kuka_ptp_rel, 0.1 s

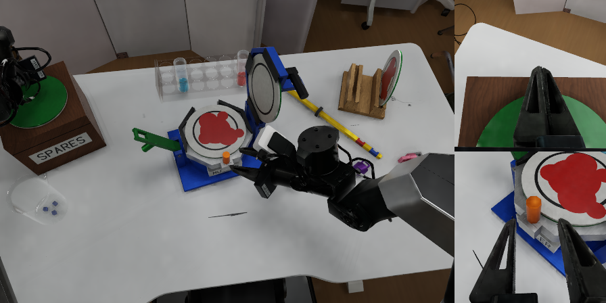R joints 34 119 -39 -53 20 -9, 350 -32 121, 51 75 -42, 83 -56 1, 36. L joints 3 136 -106 7 15 -11, 596 405 162, 76 29 -58, 36 -93 0, 0. Camera 72 32 721, 45 -6 -89, -13 -99 0

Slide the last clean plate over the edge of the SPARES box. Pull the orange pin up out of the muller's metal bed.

R: PTP_REL {A1 0.23, A2 1.28, A3 -1.77, A4 0.61, A5 0.12, A6 0.06}
R: GRIP(29.7)
L: PTP_REL {A1 0.04, A2 -0.03, A3 1.52, A4 -1.42, A5 -0.06, A6 0.04}
